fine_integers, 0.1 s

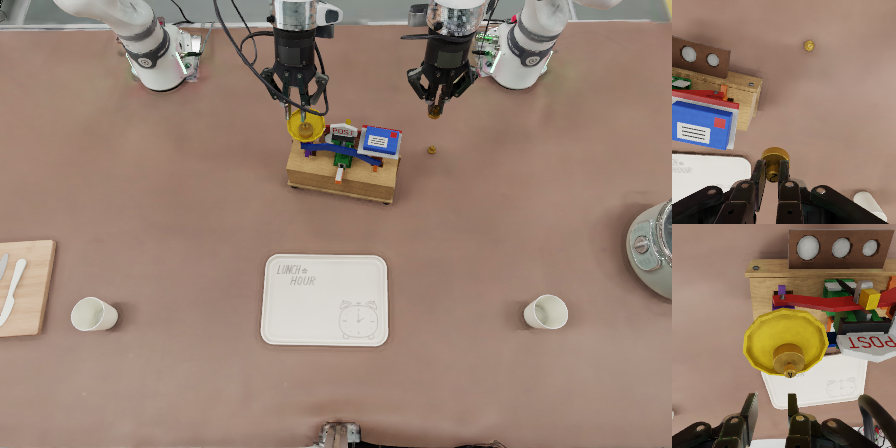R 348 -82 303, 49 -6 -87, 15 99 1, 25. L 349 204 326, 25 2 -97, -8 100 0, 12. Camera 852 20 1050, -33 -2 -94, -1 100 -2
34812,-8153,30345,1970,26221,-355,2479,34855,20390,32578,-1125,28830,87,1158

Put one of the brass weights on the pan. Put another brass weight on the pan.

35269,-13501,33824,2583,26774,-468,2498,34372,17198,33001,-805,28838,55,24
